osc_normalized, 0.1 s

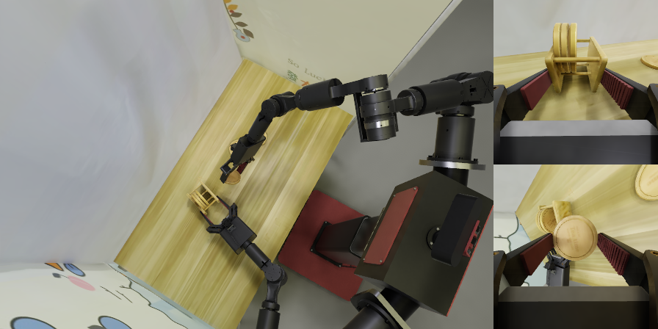R 517 56 130, 11 52 -84, -37 -77 -53, 75. L 541 181 39, 88 -27 -38, -29 -96 0, 75. Camera 340 247 1478, 11 -19 -98, -87 -49 0

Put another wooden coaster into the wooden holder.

[0.062, 0.097, 0.013, 0.166, 0.149, -0.242, -0.60, 0.000, 0.000, 0.000, 0.000, 0.000, 0.000, -0.61]
